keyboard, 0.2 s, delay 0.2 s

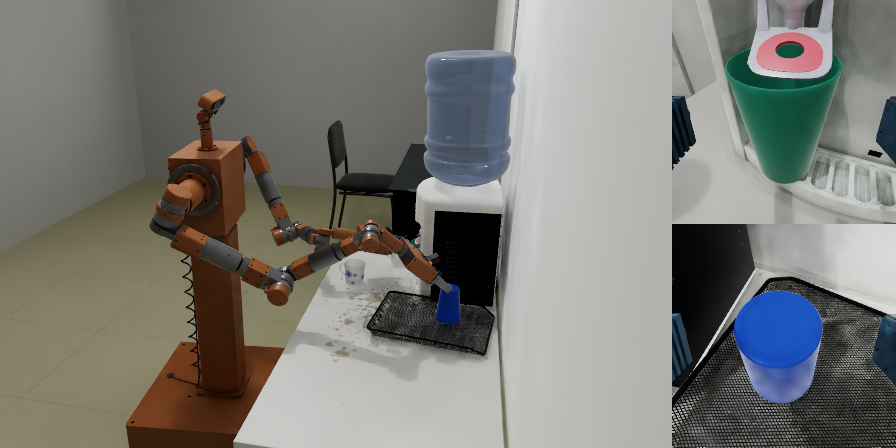R 321 783 1644, 76 64 12, 15 1 -99, 88. L 238 786 1943, 96 23 15, 15 0 -99, 88. Base. Camera 922, 0 34 94, 100 0 0

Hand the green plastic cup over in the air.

L> d7 f4 w1 j1
